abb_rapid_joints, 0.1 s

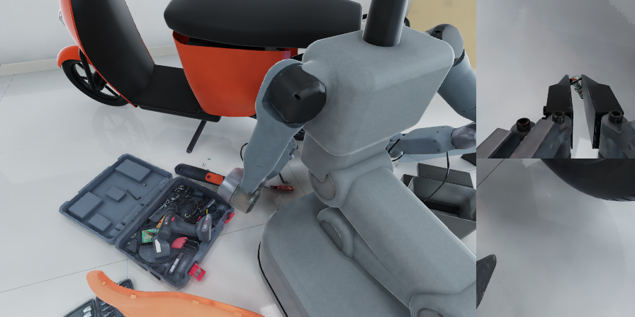R joints -105 55 30 92 24 6 -12, 290 -335 98, 76 22 -60, 28 -96 0, 101. L joints 56 -73 28 -85 -55 10 -59, 431 40 79, 67 7 -74, 9 -100 -1, 9. Camera -390 541 1033, 62 -32 -71, -46 -89 0
T_ROB_R: MoveAbsJ [-105.3,55.3,30.3,92.1,24.1,6.3,-11.6], vmax, fine, tool0;
T_ROB_R: g_MoveTo 101.4;
T_ROB_L: MoveAbsJ [55.7,-73.3,28.3,-85.1,-54.5,10.1,-58.6], vmax, fine, tool0;
T_ROB_L: g_MoveTo 9.5;

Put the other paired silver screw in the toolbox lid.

T_ROB_L: MoveAbsJ [56.0,-68.7,26.4,-89.5,-56.4,11.8,-57.5], vmax, fine, tool0;
T_ROB_L: g_MoveTo 0.0;
